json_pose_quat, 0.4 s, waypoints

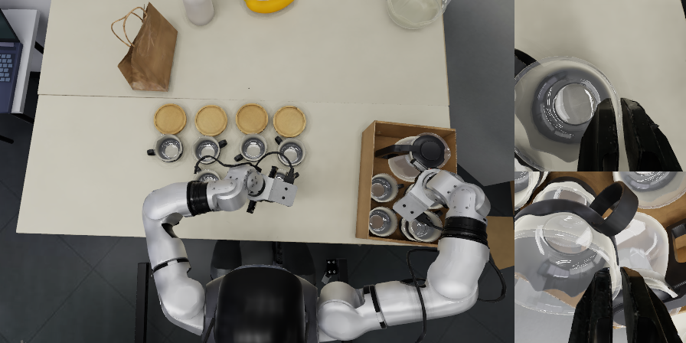R 266 -365 140, 21 -20 -96, 65 76 -2, 4. L 225 -28 89, -12 -43 -90, -96 28 0, 4. Camera 142 1 896, 18 2 -98, 3 -100 -1
{"right": {"position": [0.266, -0.365, 0.140], "rotation": [0.134, 0.340, 0.929, -0.059], "gripper": 0.004}, "left": {"position": [0.225, -0.028, 0.089], "rotation": [0.181, 0.585, -0.778, 0.139], "gripper": 0.004}}

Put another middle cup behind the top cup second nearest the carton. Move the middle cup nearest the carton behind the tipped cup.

{"right": {"position": [0.286, -0.215, 0.170], "rotation": [0.121, 0.315, 0.939, -0.059], "gripper": 0.000}, "left": {"position": [0.234, 0.124, 0.116], "rotation": [0.183, 0.622, -0.746, 0.151], "gripper": 0.000}}
